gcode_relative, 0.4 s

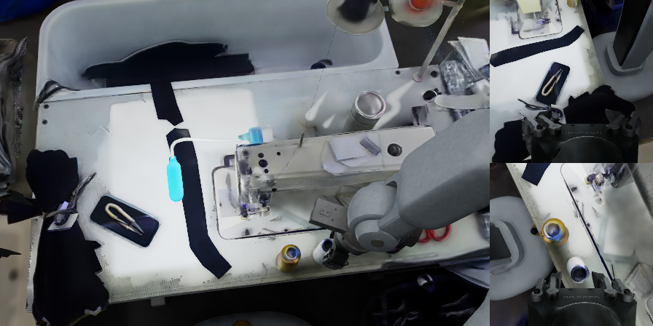R 253 -193 87, 4 9 -99, 90 -43 0, 50. L 330 373 216, -7 -41 -91, -98 18 0, 89. Camera 90 -1 1075, 35 -4 -94, -11 -99 0

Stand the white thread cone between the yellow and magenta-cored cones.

T1 G91 G1 X-0.3 Y0.2 Z8.0 A0.0 B0.0 C0.0 S50.0
T2 G91 G1 X0.0 Y0.0 Z0.0 A0.0 B0.0 C0.0 S89.2
